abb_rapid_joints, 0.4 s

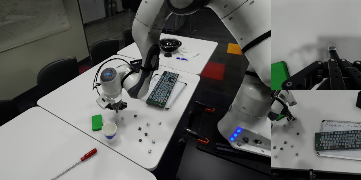R joints 0 48 7 -111 -66 154 -53, 587 60 40, 18 -29 -94, -89 -46 -3, 2. Camera 154 567 689, 41 -68 -60, -87 -50 -2
MoveAbsJ [-0.5,48.3,7.2,-111.2,-65.7,154.1,-53.4], vmax, fine, tool0;
g_MoveTo 2.3;

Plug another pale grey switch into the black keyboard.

MoveAbsJ [-20.6,38.1,18.2,-124.1,-50.0,160.4,-72.9], vmax, fine, tool0;
g_MoveTo 0.2;
